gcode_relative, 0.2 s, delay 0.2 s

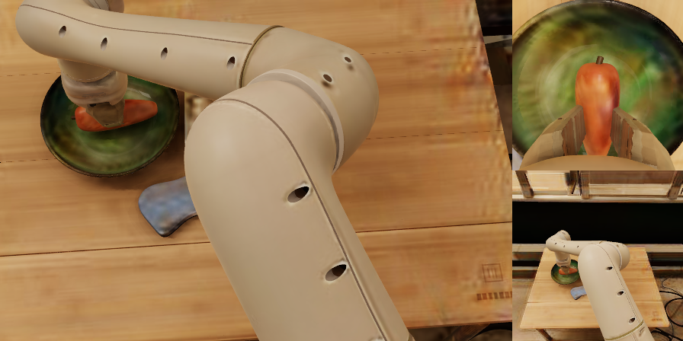R 696 169 38, 0 -1 -100, 100 7 0, 40. Camera 143 18 1069, 39 -4 -92, -11 -99 0

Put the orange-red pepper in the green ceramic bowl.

G91 G1 X-0.1 Y-0.5 Z-2.7 A0.0 B0.0 C0.0 S33.9
